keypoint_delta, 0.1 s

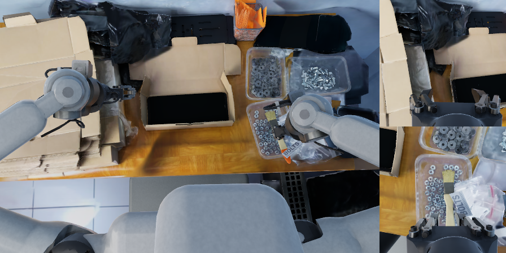R 282 1152 224, -1 100 3, 97 0 24, 34. L -193 1041 329, 22 92 32, 97 -21 -7, 78. Camera 1241, 0 98 21, 100 0 0

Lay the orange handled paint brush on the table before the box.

R506507496500499496500500497 L491492498517492500497502505
